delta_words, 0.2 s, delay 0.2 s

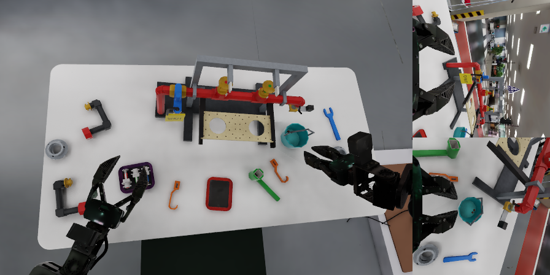R 468 749 167, -22 82 53, 90 -4 44, 28. L -86 670 107, 36 10 93, 93 1 -37, 65. Camera 850, 16 95 25, 99 -16 0

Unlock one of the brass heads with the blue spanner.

R right 95 down 7 away 51 tipaway 12 cw 6 tipleft 5 open 1 L tipaway 0 open 1
